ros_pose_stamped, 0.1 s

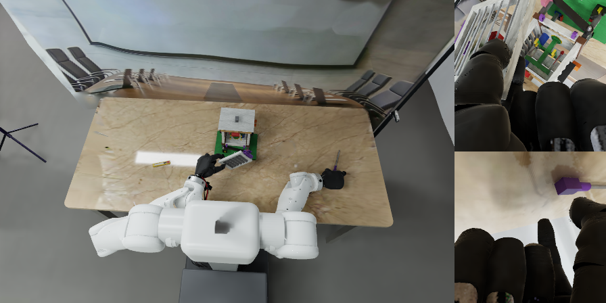R 395 -533 42, 77 -37 -52, 37 92 -12, 31, tips 5 -126 189, 8 -167 190, -3 -130 114, 11 -124 105, 25 -126 96. L 354 12 229, 26 -92 -31, 96 27 2, 8, tips -6 147 196, -9 153 182, -25 138 99, -4 131 97, 12 130 94. Camera -166 -34 1308, 47 3 -88, 5 -100 -1
right_pose: {position: {x: 0.3954, y: -0.5334, z: 0.0422}, orientation: {x: 0.137, y: 0.861, z: -0.142, w: 0.469}}
right_gripper: {position: 0.0311}
right_thumb: {thumb_x: 0.0054, thumb_y: -0.1259, thumb_z: 0.1891}
right_index: {index_x: 0.0083, index_y: -0.1671, index_z: 0.1901}
right_middle: {middle_x: -0.0034, middle_y: -0.1303, middle_z: 0.1141}
right_ring: {ring_x: 0.0111, ring_y: -0.1239, ring_z: 0.1052}
right_little: {little_x: 0.0250, little_y: -0.1265, little_z: 0.0965}
left_pose: {position: {x: 0.3544, y: 0.0116, z: 0.2286}, orientation: {x: 0.494, y: 0.641, z: -0.351, w: 0.472}}
left_gripper: {position: 0.0080}
left_thumb: {thumb_x: -0.0058, thumb_y: 0.1475, thumb_z: 0.1957}
left_index: {index_x: -0.0092, index_y: 0.1530, index_z: 0.1825}
left_middle: {middle_x: -0.0247, middle_y: 0.1382, middle_z: 0.0988}
left_ring: {ring_x: -0.0038, ring_y: 0.1305, ring_z: 0.0974}
left_little: {little_x: 0.0117, little_y: 0.1296, little_z: 0.0937}

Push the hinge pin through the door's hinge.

right_pose: {position: {x: 0.3975, y: -0.5334, z: 0.0433}, orientation: {x: 0.137, y: 0.860, z: -0.140, w: 0.471}}
right_gripper: {position: 0.0297}
right_thumb: {thumb_x: 0.0050, thumb_y: -0.1254, thumb_z: 0.1893}
right_index: {index_x: 0.0084, index_y: -0.1670, index_z: 0.1901}
right_little: {little_x: 0.0249, little_y: -0.1265, little_z: 0.0964}
left_pose: {position: {x: 0.3541, y: 0.0097, z: 0.2315}, orientation: {x: 0.441, y: 0.661, z: -0.404, w: 0.454}}
left_gripper: {position: 0.0000}
left_thumb: {thumb_x: -0.0061, thumb_y: 0.1475, thumb_z: 0.1958}
left_index: {index_x: -0.0094, index_y: 0.1533, index_z: 0.1827}
